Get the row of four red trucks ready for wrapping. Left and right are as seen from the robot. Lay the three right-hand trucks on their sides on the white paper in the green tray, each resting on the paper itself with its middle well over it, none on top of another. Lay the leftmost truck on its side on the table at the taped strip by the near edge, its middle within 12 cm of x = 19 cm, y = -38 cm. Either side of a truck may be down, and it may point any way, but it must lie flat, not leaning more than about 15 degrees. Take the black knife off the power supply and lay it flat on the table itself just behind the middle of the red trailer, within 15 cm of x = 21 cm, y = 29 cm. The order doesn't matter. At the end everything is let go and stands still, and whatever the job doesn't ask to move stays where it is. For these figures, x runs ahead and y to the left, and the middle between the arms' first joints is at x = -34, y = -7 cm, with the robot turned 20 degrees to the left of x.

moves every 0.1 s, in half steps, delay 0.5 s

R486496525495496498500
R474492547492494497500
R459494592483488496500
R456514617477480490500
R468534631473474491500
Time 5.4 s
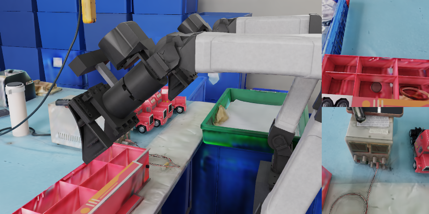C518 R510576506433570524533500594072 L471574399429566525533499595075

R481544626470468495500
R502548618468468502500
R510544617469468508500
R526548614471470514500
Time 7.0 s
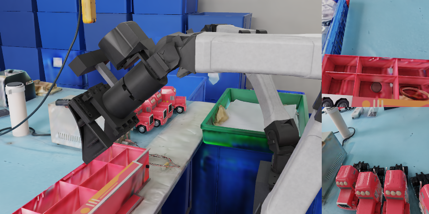C518 R523581595409541504516527595072 L471574399429566525533499595075

R505528491489494511500
R498530490488494507500
R498534490487496505500
R498538490484496504500
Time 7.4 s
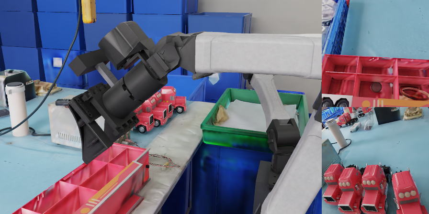C518 R536585604405530506514528595072 L471574399429566525533499595075

R499542487484496502500
R498540490486496501500
R499528492489498500500
R500508496
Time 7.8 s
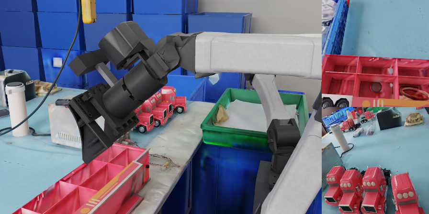C518 R537583605403525505512527596072 L471574399429566525533499595075

R501490497
R500488500
R500488500
R500488500
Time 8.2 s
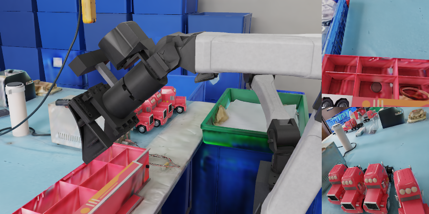C518 R537590603403524501510535593072 L471574399429566525533499595075

R500488500
R500488500
R500490500
R501490502
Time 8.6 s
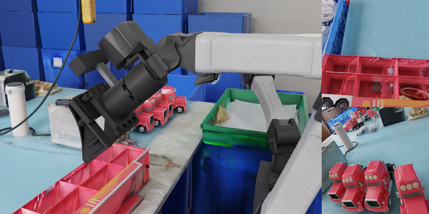C518 R537590603403524501510535593072 L471574399429566525533499595075

R501490502
R500490500
R500490500
R500490500
R501490502
R500490500
R500492500
R500494500
hold
R501504502
R501508502
R501508502
R486514514504500499500
R473520528508500499500
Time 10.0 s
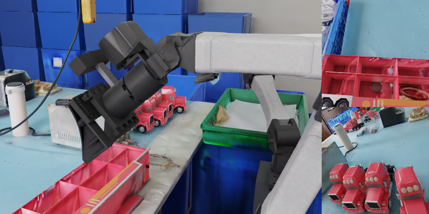C518 R537588603403524501510533594072 L471574399429566525533499595075

R453526549519500499500
R430536562526500500500
R412546572530500501500
R407558576528502500500
R407556574525506503500
R411558574524508506500
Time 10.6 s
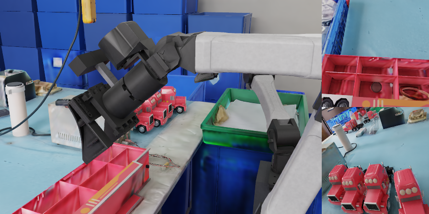C518 R536586605403523503510530595072 L471574399429566525533499595075

R426562564519508505500
R437568558516508507500
R460590544505508502500
R475602536500508500500
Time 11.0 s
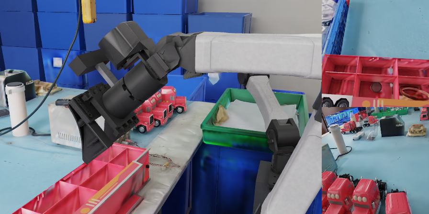C518 R522586613402520504506512599072 L471574399429566525533499595075

R489610526495506498500
R491616521492504497500
R493602516492504497500
R494592511490504497500
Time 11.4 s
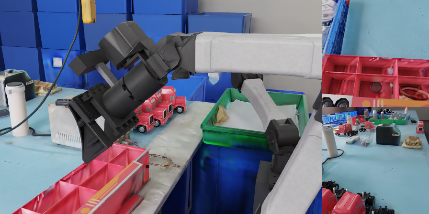C518 R512587619401515507507500600072 L471574399429566525533499595075

R495580509490504496500
R495568509492504497500
R495562509492504497500
R495564509492504497500
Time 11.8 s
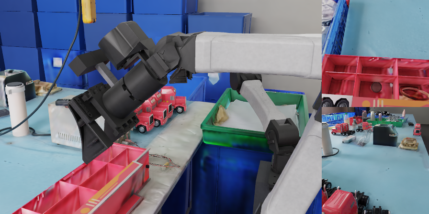C518 R511592621401514508508498600072 L471574399429566525533499595075

R496564506490504496500
R496558501490502496500
R497536497492502497500
R496508495
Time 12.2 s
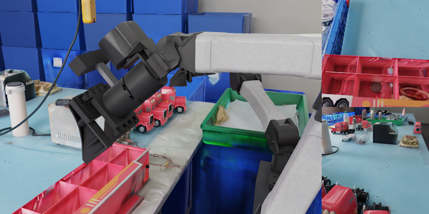C518 R511594621401514508508498600072 L471574399429566525533499595075

R497488497
R498476501
R501474502
R501474504
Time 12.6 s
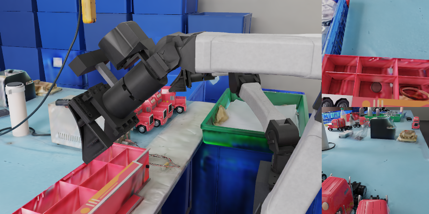C518 R511604622402516510510503599072 L471574399429566525533499595075

R501476502
R501476502
R501476502
R501476502
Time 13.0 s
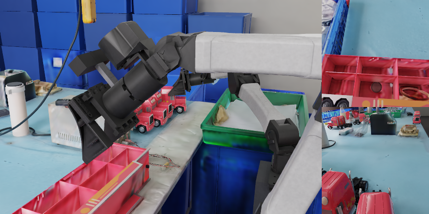C518 R510605621402517509510505599072 L471574399429566525533499595075

R501476502
R501476502
R501478502
R501478502
R501480502
R501486502
R501494502
hold
R502506499
R502508499
R502508499
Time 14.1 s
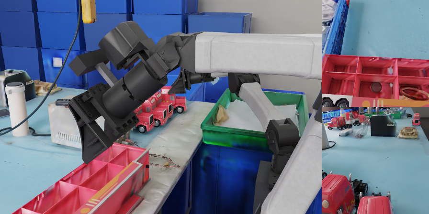C518 R510602622402516510510502599072 L471574399429566525533499595075

R502486499500498500500
R504462499501498502500
R503442497501498504500
R504444488497498503500
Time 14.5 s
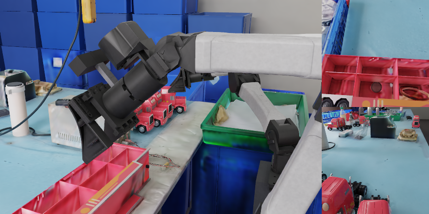C518 R510602622402516510510502599072 L471574399429566525533499595075

R505454481492498501500
R505450481494498500500
R504464483494498500500
R503482486493498499500
R503500486488498498500
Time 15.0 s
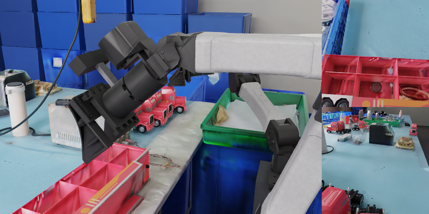C518 R510593623401513511510495599072 L471574399429566525533499595075

R503512486488498498500
R504516488488498498500
R504518488488498498500
R502516488488498498500
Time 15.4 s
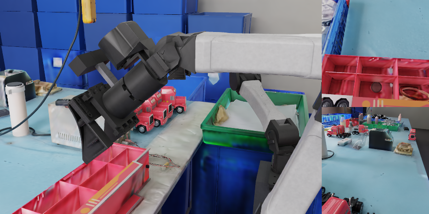C518 R510585623401512511511493599072 L471574399429566525533499595075

R503516490490498497500
R501512493493498499500
R500508496
R499504498
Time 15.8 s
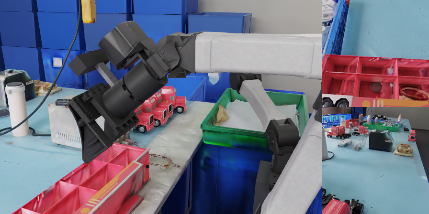C518 R510584622401512511511494599072 L471574399429566525533499595075

hold
hold
hold
R499496503
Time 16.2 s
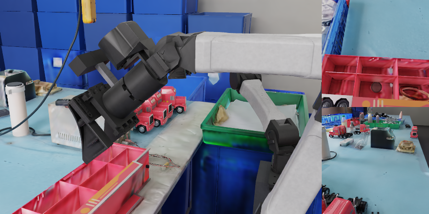C518 R510586621401513510510498600072 L471574399429566525533499595075

R499496503
R501496502
R501496502
R499496503
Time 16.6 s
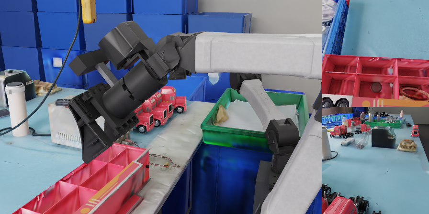C518 R510587621401514510510499600072 L471574399429566525533499595075

R499496503
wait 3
R501496502
R501496502
R514498497497500499500
R526498490492498497500
R542498481485498495500
R557498475480500493500
R565494468477500492500
R566492461475500493500
R561494454474498493500
R556500447470498495500
R553506444467496494500
R554508442465498494500
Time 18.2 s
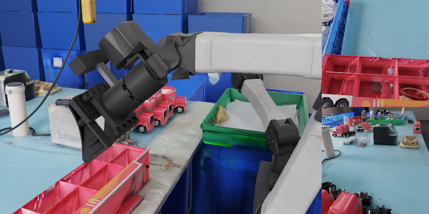C518 R516586619402516508509505599072 L471574399429566525533499595075

R549520446465498494500
R546538449464498495500
R530550462468498496500
R517556474475498497500
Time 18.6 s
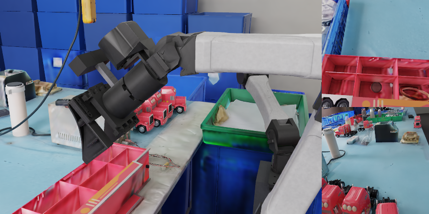C518 R523582614402519507509512599072 L471574399429566525533499595075

R507550484482500499500
R504546490486500497500
R504532494490500497500
R504508500
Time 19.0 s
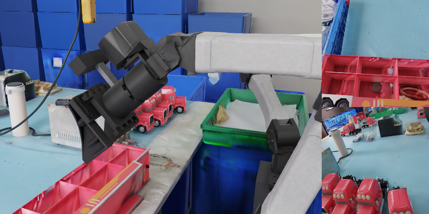C518 R531583608402522504509525596072 L471574399429566525533499595075

R504508500
R504514500
R504518499
R504518499
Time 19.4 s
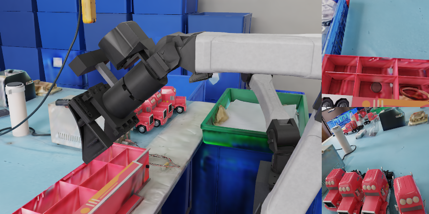C518 R531588605403522502509532594072 L471574399429566525533499595075

R503522501
R503522501
R503520503
R501520504
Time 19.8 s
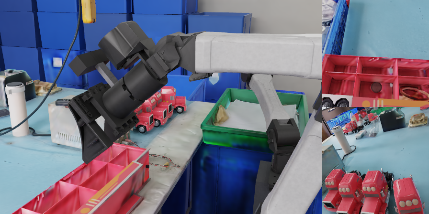C518 R531586606403522502509529595072 L471574399429566525533499595075

R503516503
R501510504
hold
R501496502
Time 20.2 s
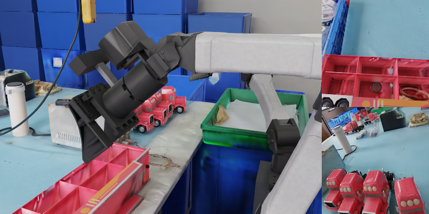C518 R531586605403523502509530595072 L471574399429566525533499595075

R501496502
hold
hold
hold
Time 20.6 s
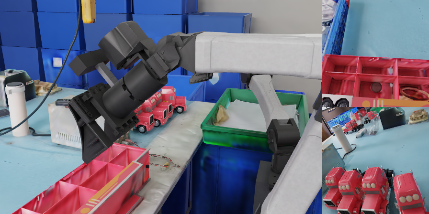C518 R532589605403523501509533594072 L471574399429566525533499595075

hold
hold
R486508514506500500500
R470514527513500501500
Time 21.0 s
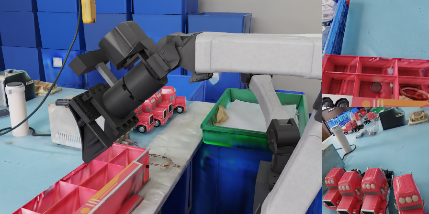C518 R532588606403523502509531594072 L471574399429566525533499595075

R445520550524500501500
R423520567536502503500
R400520568538500504500
R387510567542500507500
R400506557538502509500
R419502552534504510500
R449508540525504509500
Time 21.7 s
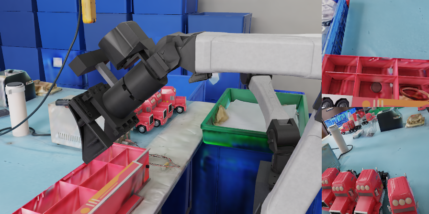C518 R529591611403522504510524596072 L471574399429566525533499595075

R469528530516504507500
R481548518506504504500
R482560509
R484546504
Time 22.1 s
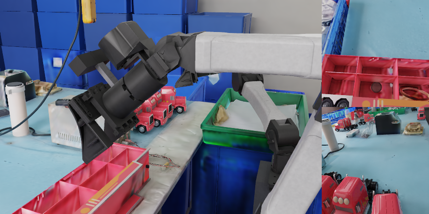C518 R514595618402519506508509599072 L471574399429566525533499595075

R484522504
R484504502
R484500502
R485504500
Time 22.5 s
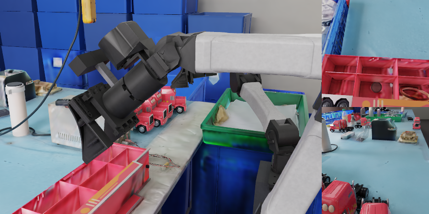C518 R513600622402516509509503600072 L471574399429566525533499595075

R485504500
R486506497
R487508494
R489506494
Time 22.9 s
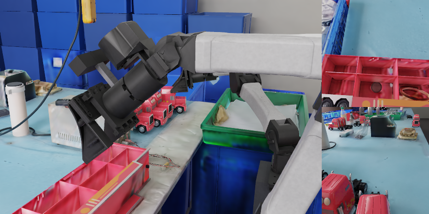C518 R513602622402516509510503599072 L471574399429566525533499595075

R494500496
R500494500
R503494503
R505496502
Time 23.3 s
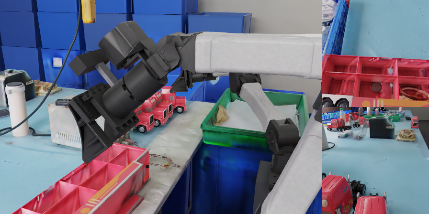C518 R512602623402515510510502599072 L471574399429566525533499595075

R505496502
R503496503
R503496501
R503496501
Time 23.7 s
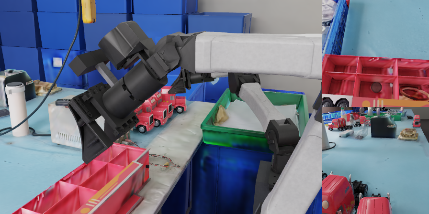C518 R510603622402516509510503600072 L471574399429566525533499595075

R503496501
R503496501
R503496501
R500496500
R500496500
hold
R500496500
R500496500
R501496497502500499460
R501498497502500499460
R501498497500500500470
R501498497502500499482
R501498497502500499482
R501498497502500499482
R504468499
R507438497504498500490
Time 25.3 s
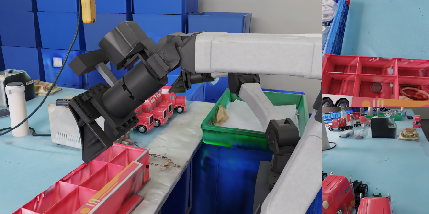C518 R510603622402515509509503600047 L471574399429566525533499595075

R525388492510498503490
R538340487516498507490
R552318484523496510490
R561292480531496513490
R553298477536494516490
R540326471534490514490
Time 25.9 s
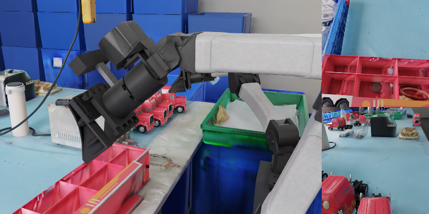C518 R511601621402517509510505599047 L471574399429566525533499595075

R517376472527488513490
R503420480521488509490
R497446482516488507490
R496448484514490507490
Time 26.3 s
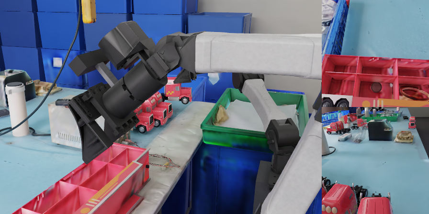C518 R519586621402516513514502599047 L471574399429566525533499595075

R496448484514490507490
R496448484514490507490
R497448486516490507490
R498450490515494505490
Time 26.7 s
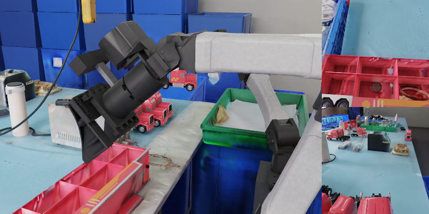C518 R521576620402513514513497599047 L471574399429566525533499595075

R499456492512496504490
R500464496510498503490
R502478499507500501490
R501496502
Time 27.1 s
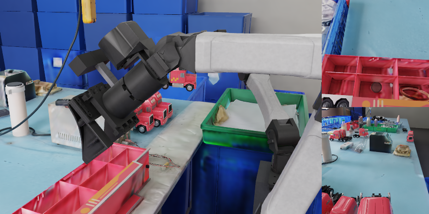C518 R521576619401511511510496599047 L471574399429566525533499595075

R501508504
R501512504
R501512504
R501512504
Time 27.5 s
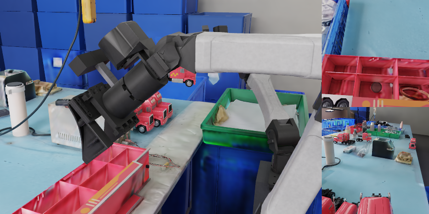C518 R521569618401508509508490599047 L471574399429566525533499595075

R501512504
R501512504
R501512504
R501512504
R501512504
R501510504
R501510504
R501508502
R501508502
R501508502
R500506500
R500506500
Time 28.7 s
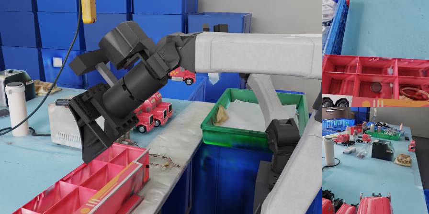C518 R521569618401508509508489599047 L471574399429566525533499595075

R500506500
R512508508489508500490
R524510516482518499490
R546512529471534499490
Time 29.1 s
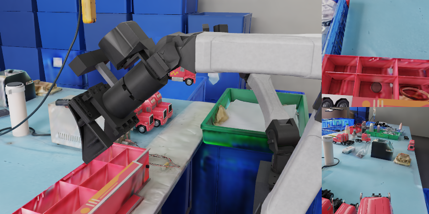C518 R521569618401508510509489599047 L471574399429566525533499595075

R565502539468546500490
R579482542467556504490
R584458544473562507490
R583442540477564512490
R578438538478564515490
R578442533478564522490
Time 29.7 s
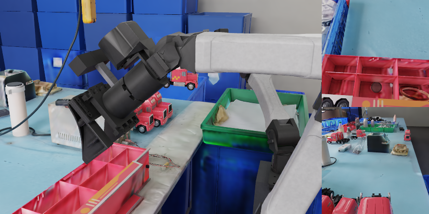C518 R525579620403514519521508597047 L471574399429566525533499595075

R579452531477564524490
R585458529477566529490
R588458527480568530490
R591452522483568533490
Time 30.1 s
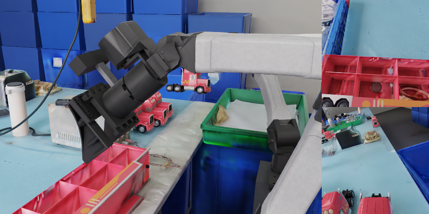C518 R539581625413521545550529582047 L471574399429566525533499595075

R591444517488568535490
R593440512494568539490
R594438510497568542490
R597436504501570545490
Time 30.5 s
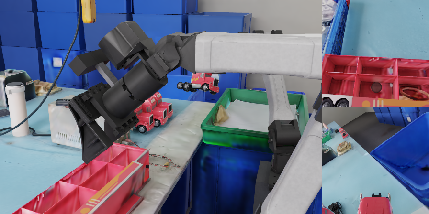C518 R552583627430526566569548555047 L471574399429566525533499595075

R598436502503570546490
R599436495508568546490
R600434492512568547490
R603438487517568549490
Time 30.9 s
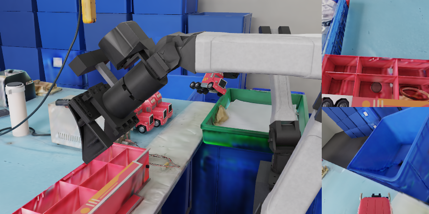C518 R566585627452529583575563521047 L471574399429566525533499595075

R604444484520568550490
R605466482526568550490
R608484478528568549490
R589524486528554538490
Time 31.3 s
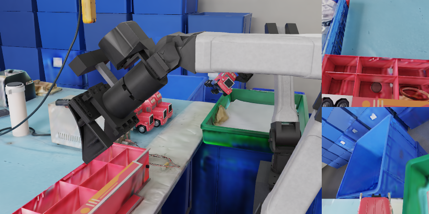C518 R581585624478530593564577491047 L471574399429566525533499595075

R566550493528540527490
R536552505530524516490
R516564509526512511490
R507552506522506506490
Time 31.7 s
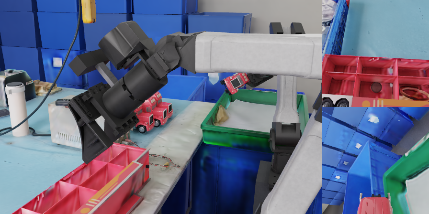C518 R595589618504528596540588473047 L471574399429566525533499595075

R504532505521504504490
R501524502512502504490
R498518501508502503490
R498516501
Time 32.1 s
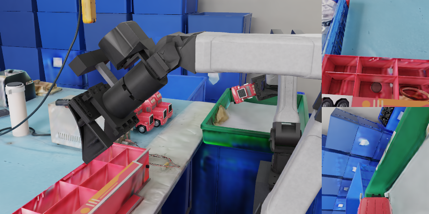C518 R603603615517525595527592471047 L471574399429566525533499595075

R499516503
R499516503
R499516503
R499514503501500504520
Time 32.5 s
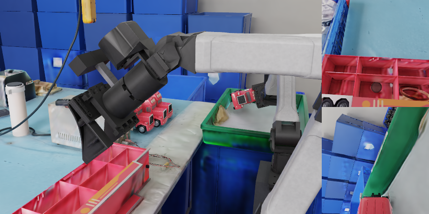C518 R604605615518518597526594477047 L471574399429566525533499595075

R498514501501500502520
R496512500499500503519
R497512497
R497514497
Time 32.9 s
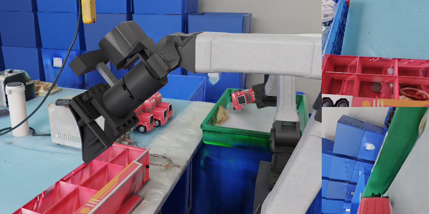C518 R604606615519517597526594479047 L471574399429566525533499595075

R499512498
R499512498
R499512498
R499512498
